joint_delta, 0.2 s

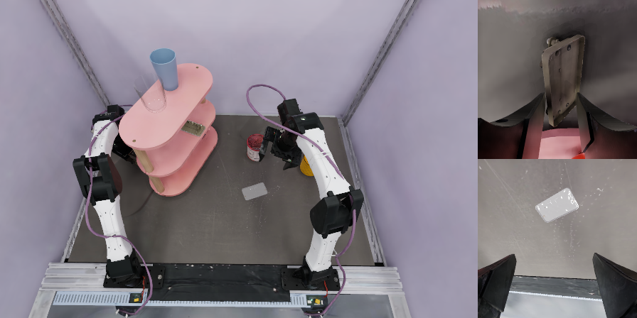R joints 15 108 113 -79 -6 30, 360 -173 207, 23 18 -96, -22 -95 -23, 88. L joints 12 137 123 -68 -9 -50, 467 410 43, 9 18 -98, 89 -45 0, 33. Camera -108 -36 973, 53 -1 -85, 1 -100 2

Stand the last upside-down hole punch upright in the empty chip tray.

R500500500500500500499 L500498492507500500467
